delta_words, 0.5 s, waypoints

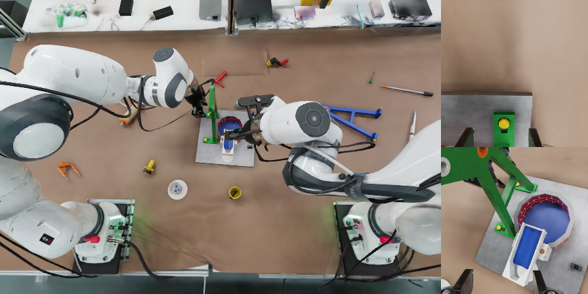R 38 690 281, -38 88 28, 91 30 29, 58. L -94 866 477, 25 97 -2, 7 0 100, 52. Camera 930, -3 94 33, 100 3 0

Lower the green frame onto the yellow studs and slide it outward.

R right 0 open 1 L right 11 down 37 ccw 1 close 1
